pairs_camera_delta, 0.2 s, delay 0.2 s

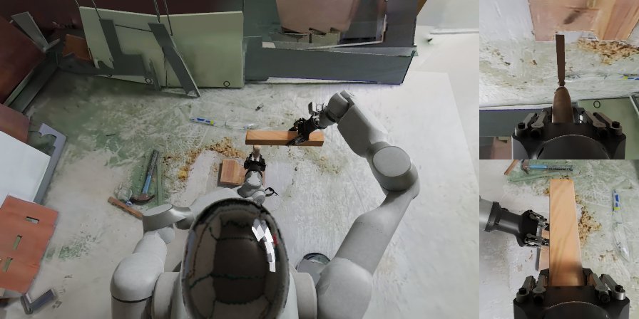R 195 -82 1308, -52 34 79, 5 -91 42, 44. L 73 -25 1442, 9 -51 85, -99 -11 4, 31. Camera 1506, 2 -42 -91

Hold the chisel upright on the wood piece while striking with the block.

R: position x=+1 y=+3 z=+6 rotation rx=+0.5 ry=+0.5 rz=-0.2 grip=-44 | L: position x=+2 y=+5 z=+6 rotation rx=-0.4 ry=-0.4 rz=+0.2 grip=-31
